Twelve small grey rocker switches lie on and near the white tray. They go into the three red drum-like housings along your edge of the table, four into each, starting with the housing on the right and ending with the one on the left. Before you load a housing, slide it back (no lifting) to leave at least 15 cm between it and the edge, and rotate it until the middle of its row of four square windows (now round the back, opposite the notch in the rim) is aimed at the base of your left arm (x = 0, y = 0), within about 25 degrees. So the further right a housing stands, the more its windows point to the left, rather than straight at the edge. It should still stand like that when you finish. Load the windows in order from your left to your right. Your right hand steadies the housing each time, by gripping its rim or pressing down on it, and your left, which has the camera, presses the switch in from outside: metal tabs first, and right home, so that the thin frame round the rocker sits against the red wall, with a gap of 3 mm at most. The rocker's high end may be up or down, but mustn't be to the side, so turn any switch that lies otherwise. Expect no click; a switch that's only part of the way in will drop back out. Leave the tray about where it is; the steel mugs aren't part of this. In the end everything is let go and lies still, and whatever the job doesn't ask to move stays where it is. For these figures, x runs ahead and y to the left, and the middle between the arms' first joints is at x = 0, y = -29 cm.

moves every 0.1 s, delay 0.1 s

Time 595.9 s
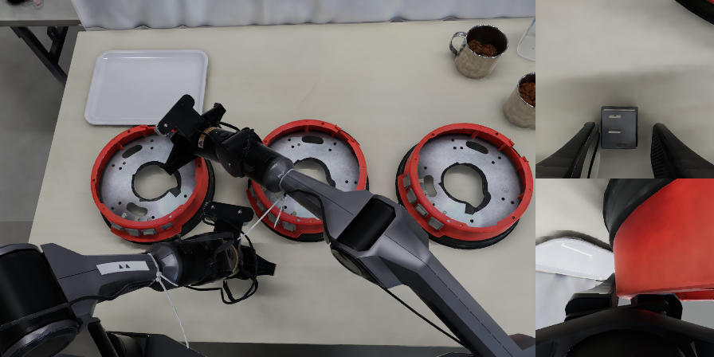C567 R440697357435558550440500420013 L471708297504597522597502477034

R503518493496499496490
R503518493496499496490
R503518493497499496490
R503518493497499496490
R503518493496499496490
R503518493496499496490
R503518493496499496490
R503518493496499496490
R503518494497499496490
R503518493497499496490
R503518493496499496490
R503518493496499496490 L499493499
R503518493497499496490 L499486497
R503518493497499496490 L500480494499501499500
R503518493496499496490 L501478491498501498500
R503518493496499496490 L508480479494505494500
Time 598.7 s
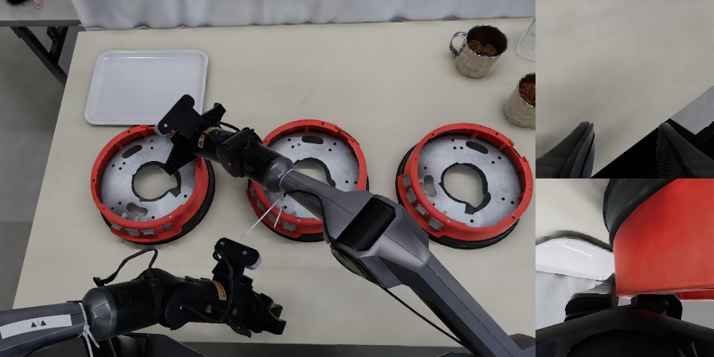C567 R440697357435558549440500420013 L488693273554583510576456452040

R503518493496499496490 L484504523519488495500
R503518493497499496490 L478511529518484502500
R503518494496499496490 L476513531517483505500
R503518494496499496490 L475515530515483509500
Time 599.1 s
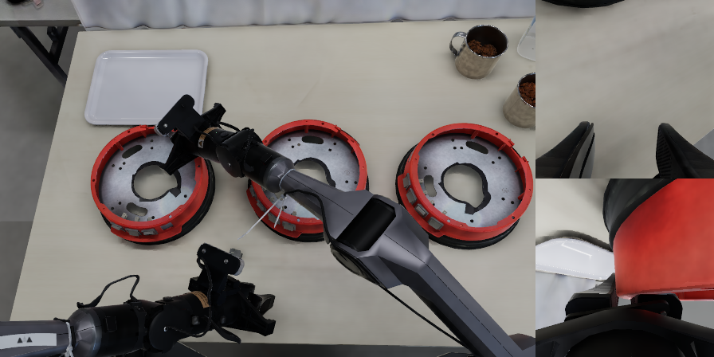C567 R440697357435558549440500420013 L483695280553578534582464455040

R503518493496499496490 L475515527514484512500
R503518493497499496490 L480511519510489510500
R503518493496499496490 L482509517510490509500
R503518494496499496490 L485507516510491508500
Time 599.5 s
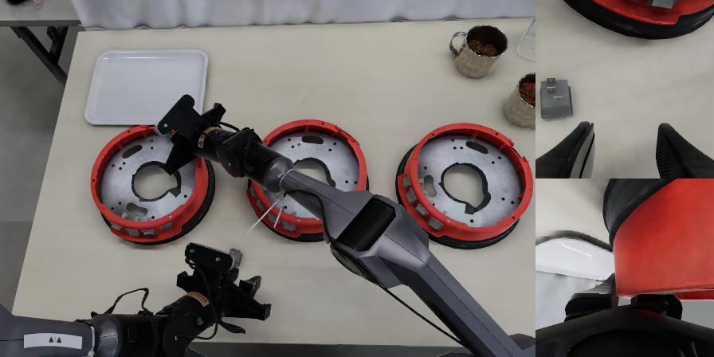C567 R440697357435558549440500420013 L477699287538577550591479464040

R503518493496499496490 L486506515510491508500
R503518494497499496490 L490503511507492505500
R503518494497499496490 L492501510507493504500
R503518494496499496490 L494500510508493504500
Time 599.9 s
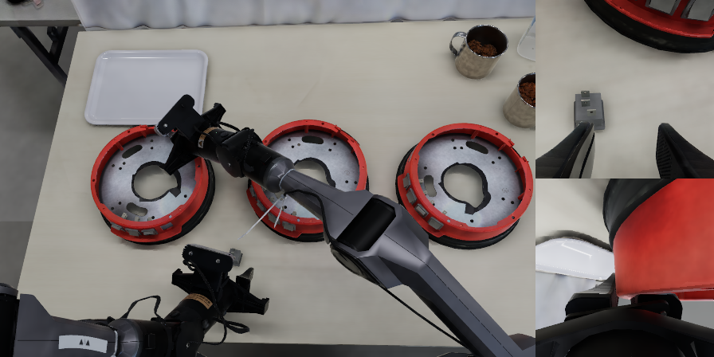C567 R440697357435558549440500420013 L474700291529575560594489468040

R503518493496499496490 L494500511509493504500
R503518493497499496490 L493499512510493504500
R503518493497499496490 L494499509507495503500
R503518494496499496490 L494498508508495502500
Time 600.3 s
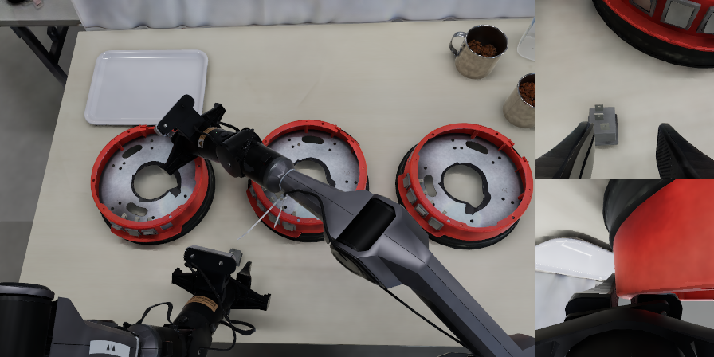C567 R440697357435558549440500420013 L473700294522570568596497472040

R503518493496499496490 L495498508509495503500
R503518493497499496490 L495498507507495502500
R503518494497499496490 L496498505504496501500
R503518493496499496490 L496499503
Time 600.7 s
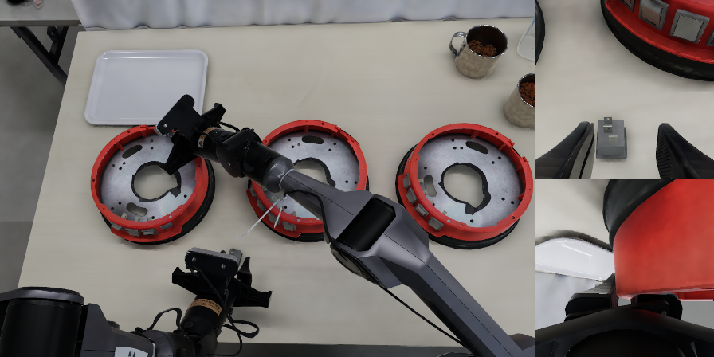C567 R440697357435558549440500420013 L472700296518565573597501475040

R503518493496499496490 L497499502
R503518494496499496490 L497499502
R503518493496499496490 L497499502
R503518493497499496490 L497499501
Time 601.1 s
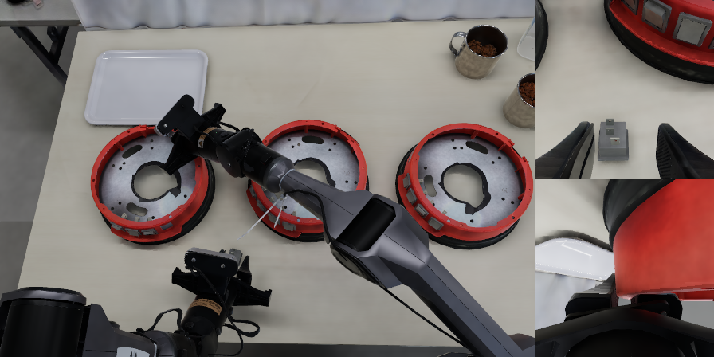C567 R440697357435558549440500420013 L472700296517565574597501476040

R503518494496499496490 L498500501
R503518493496499496490
R503518493497499496490
R503518493497499496490
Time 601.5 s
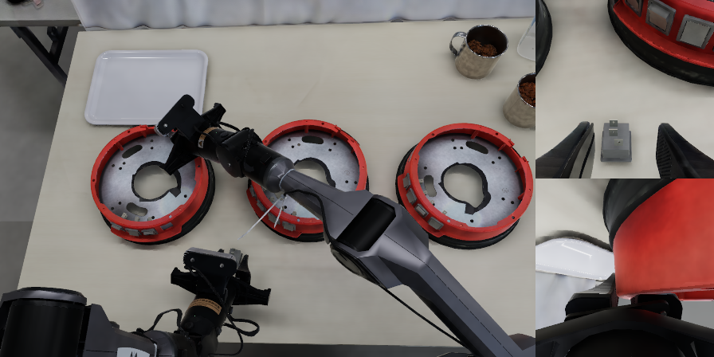C567 R440697357435558550440500420013 L472699296517565574597501477040

R503518494496499496490
R503518493496499496490
R503518493497499496490 L498505502
R503518493497499496490 L496509504
R503518493496499496490 L496512506500499499500
R503518494496499496490 L496513507
R503518493497499496490 L498513507
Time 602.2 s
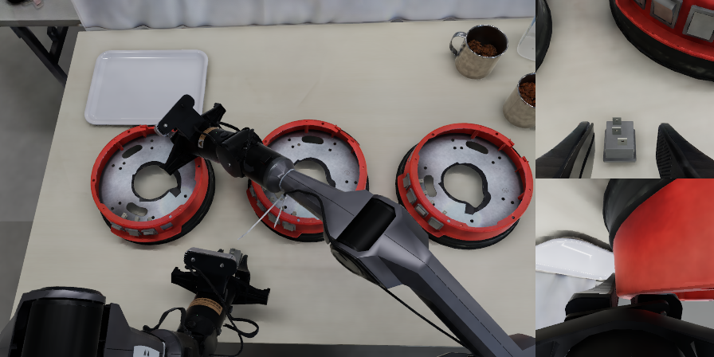C567 R440697357435558550440500420013 L471703297516565574597501477040

R503518494497499496490 L499511506
R503518494496499496490 L500510505
R503518493496499496490 L500509505
R503518493497499496490 L500507504
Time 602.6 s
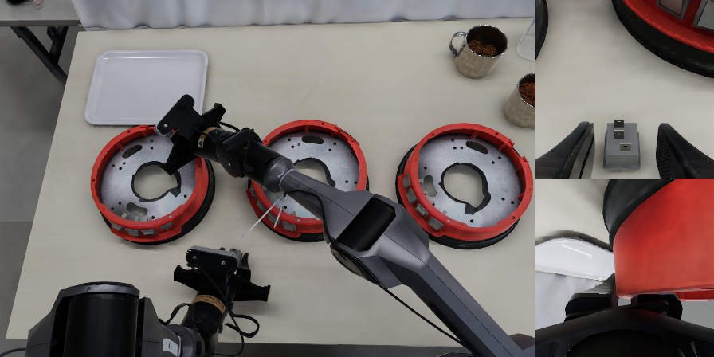C567 R440697357435558550440500420013 L471707299517565574597501477040

R503518493497499496490 L500506503500499499494
R503518494496499496490 L500507503500499499494
R503518494496499496490 L500506502
R503518493497499496490 L500504502
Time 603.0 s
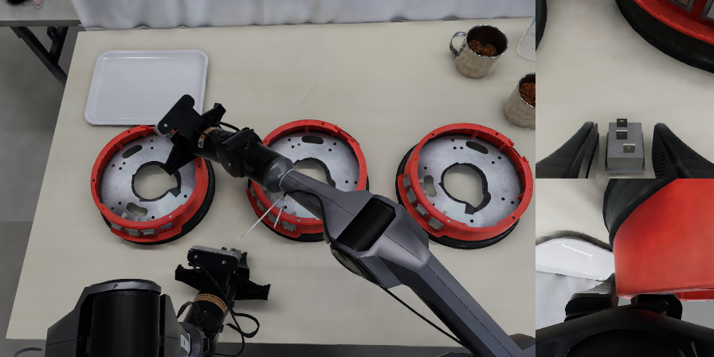C567 R440697357435558550440500420013 L471709299516565574597501478035

R503518493497499496490
R503518494496499496490
R503519493496499496490
R503518493497499496490
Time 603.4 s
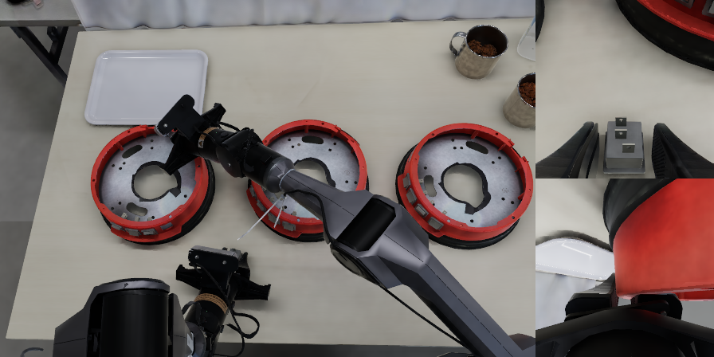C567 R440697357435558550440500420013 L471709300516565574597501478035

R503518493497499496490
R503518493496499496490
R503518494496499496490
R503518494497499496490
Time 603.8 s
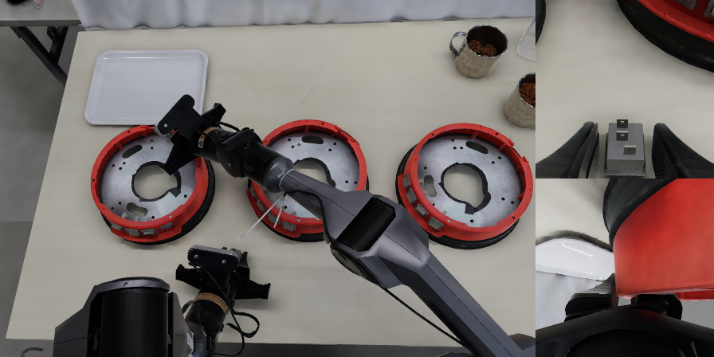C567 R440697357435558550440500420013 L471709300516565574598500478035

R503518493497499496490
R503518493496499496490
R503518494496499496490
R503518493497499496490
R503518493497499496490 L500500500500500500494
R503518494496499496490 L500500500500500500494
R503518493496499496490 L500500500500500500488
R503518493497499496490 L500500500500500500488
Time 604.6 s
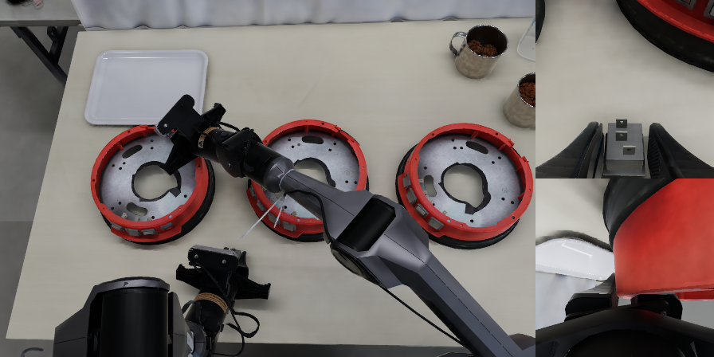C567 R440697357435558550440500420013 L471709300517565574598500478025

R503518494497499496490 L500500500500500500488
R503518494496499496490 L500500500500500500489
R503518493496499496490 L500500500500500500494
R503518493497499496490 L500500500500500500494
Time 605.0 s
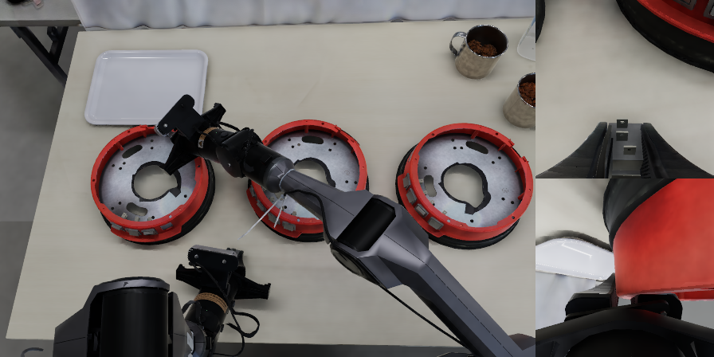C567 R440697357435558550440500420013 L471709300517565574598500478019

R503518494497499496490 L500495500500500500494
R503518493496499496490 L500491500500500500504
R503518493496499496490 L500492500
R503518494496499496490 L499495499
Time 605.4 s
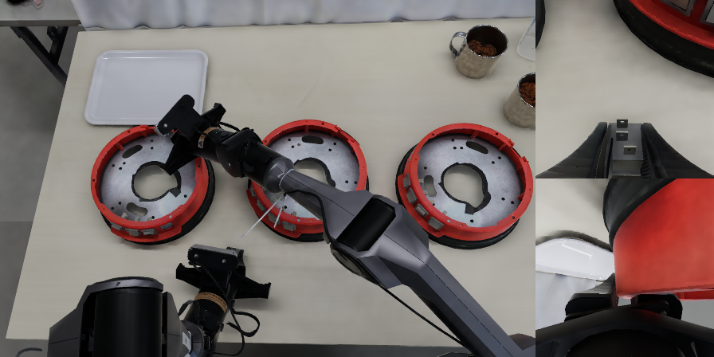C567 R440697357435558550440500420013 L471708300517564575597501478019

R503518493497499496490 L499498498
R503518493497499496490 L499499498
R503518493496499496490
R503518494496499496490
